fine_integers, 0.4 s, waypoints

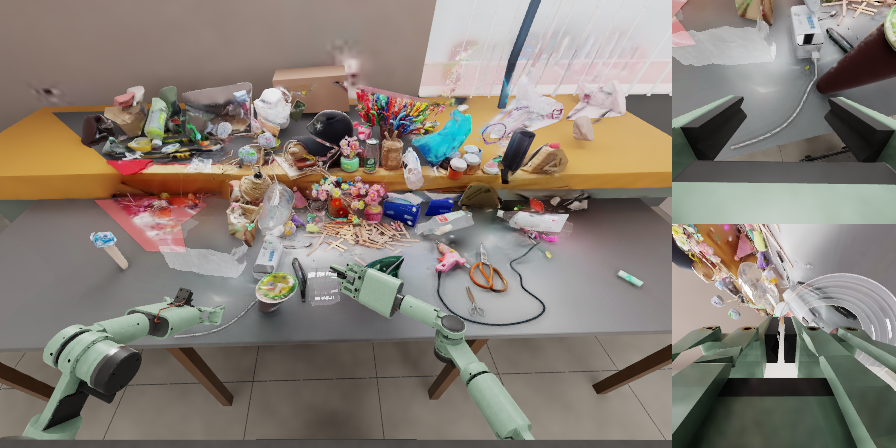R 602 3 110, 59 79 -18, -60 27 -76, 4. L 484 329 124, 63 -14 -77, -23 -97 -1, 75. Base. Head 0 45. Camera 106 1 787, 71 0 -70, 0 -100 0
60164,285,11016,-13786,10844,393,439,48387,32854,12392,28684,-3331,10435,7540,0,0,0,-1,7840

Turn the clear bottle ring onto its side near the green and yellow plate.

59896,-91,10236,-13234,11473,567,0,48405,32857,12386,28694,-3345,10434,7540,-7,-9,-2,-2,7829
